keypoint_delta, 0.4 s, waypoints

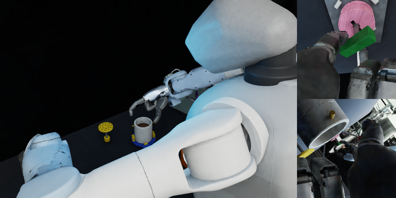R -16 686 901, -30 71 -64, 91 1 -42, 93, tips -67 -39 198, -69 -148 199, -27 -76 98, -7 -80 92, 11 -87 83. L -345 716 635, -6 100 2, -87 -6 49, 29, tips -49 77 197, -47 115 197, -22 76 100, -3 78 94, 16 85 83. Camera 797, 0 55 84, 100 0 0

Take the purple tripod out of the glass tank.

R526462518559514492443511539t511471501i516531501l500500500 L500459499495499503503500498t500500500i500499500m500500500r500500500l500500500
